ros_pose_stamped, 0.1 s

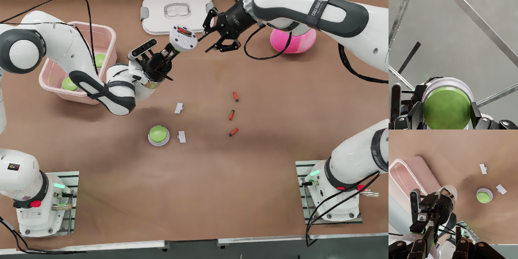R 341 -81 396, -5 69 -72, -67 -56 -49, 31. L 342 2 411, 0 -51 86, -72 59 35, 66. Camera -272 -23 1195, 39 -1 -92, -5 -100 -1
right_pose: {position: {x: 0.3414, y: -0.0807, z: 0.3965}, orientation: {x: -0.870, y: 0.322, z: 0.153, w: 0.339}}
right_gripper: {position: 0.0314}
left_pose: {position: {x: 0.3420, y: 0.0022, z: 0.4108}, orientation: {x: 0.242, y: -0.103, z: 0.381, w: 0.886}}
left_gripper: {position: 0.0661}

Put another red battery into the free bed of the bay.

right_pose: {position: {x: 0.3126, y: -0.1292, z: 0.3440}, orientation: {x: -0.950, y: 0.085, z: 0.037, w: 0.297}}
right_gripper: {position: 0.0310}
left_pose: {position: {x: 0.3438, y: 0.0051, z: 0.4118}, orientation: {x: 0.257, y: -0.044, z: 0.174, w: 0.950}}
left_gripper: {position: 0.0264}
